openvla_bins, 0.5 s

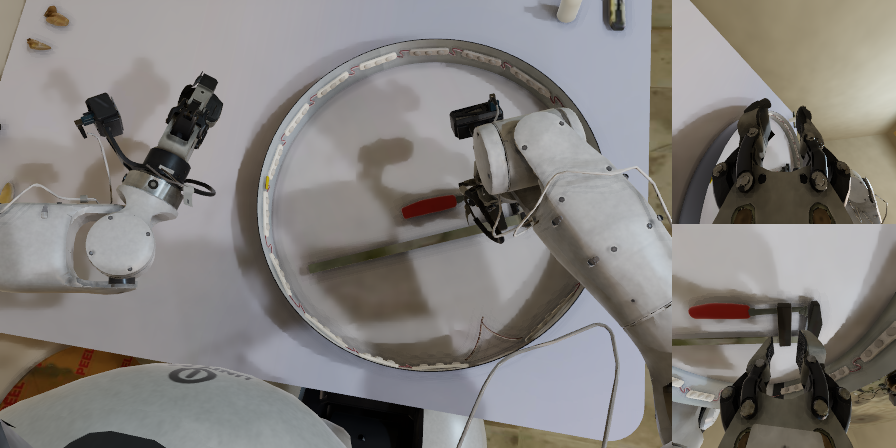R 247 -38 785, 17 15 97, 96 -24 -13, 32. L -182 -187 714, 34 -89 29, 31 -19 -93, 32. Camera 845, -20 -24 -95

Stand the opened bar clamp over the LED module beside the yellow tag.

131 132 144 126 126 129 66 128 128 128 128 128 128 67
